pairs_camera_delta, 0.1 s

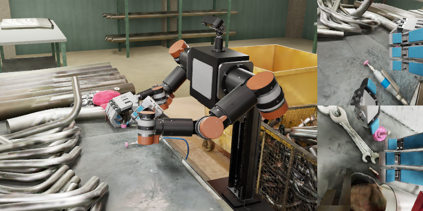R -202 109 2039, -5 82 57, 100 5 2, 11, tips -99 -66 136, -93 -102 130, -56 -99 108, -32 -115 105. L -75 108 1777, -66 70 26, -24 -53 81, 51, tips -103 62 138, -106 127 140, -78 140 137, -49 153 132. Camera 823, 0 -94 -34

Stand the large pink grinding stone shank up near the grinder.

R: position x=+0 y=-6 z=-2 rotation rx=-0.2 ry=+0.0 rz=-0.1 grip=-1 thumb thumb_x=+0 thumb_y=+1 thumb_z=+0 index index_x=+0 index_y=+0 index_z=+0 | L: position x=+0 y=+0 z=+0 grip=+4 thumb thumb_x=+0 thumb_y=+0 thumb_z=+0 index index_x=+0 index_y=-1 index_z=+0 middle middle_x=+0 middle_y=-1 middle_z=+0 ring ring_x=+0 ring_y=-1 ring_z=+0
